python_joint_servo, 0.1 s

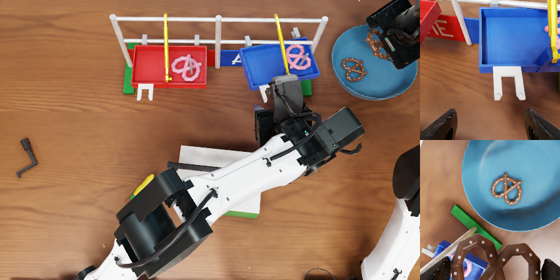R joints -6 123 127 -75 -5 49, 481 -301 205, 33 4 -94, -78 -55 -30, 66. L joints -58 123 100 -49 -50 -62, 366 -82 147, 77 24 -59, 24 -97 -7, 51. Camera 28 32 901, 33 1 -94, 1 -100 -1
right.servo_j([-0.103, 2.141, 2.212, -1.302, -0.080, 0.853])
right.gripper.move(0.066)
left.servo_j([-1.018, 2.147, 1.745, -0.849, -0.881, -1.077])
left.gripper.move(0.051)

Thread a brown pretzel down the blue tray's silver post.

right.servo_j([-0.100, 2.130, 2.222, -1.311, -0.071, 0.856])
right.gripper.move(0.063)
left.servo_j([-1.047, 2.199, 1.798, -0.881, -0.970, -1.124])
